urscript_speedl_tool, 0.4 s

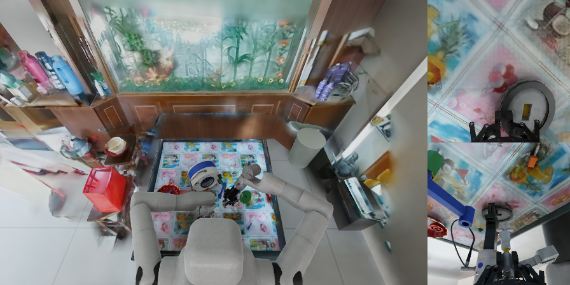R 77 1030 428, -44 86 -25, 60 7 -80, 15. L -30 1215 393, -1 100 0, -73 -1 -68, 10. Camera 1237, 1 77 64, 100 -1 0

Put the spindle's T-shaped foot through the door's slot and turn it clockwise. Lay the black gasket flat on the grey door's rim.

speedl(in_tool([0.000, 0.000, 0.000, 0.00, 0.00, 0.00]), a=5) # right
rq_move(255) # right
speedl(in_tool([0.004, -0.001, -0.002, 0.00, 0.01, 0.00]), a=5) # left
rq_move(165) # left
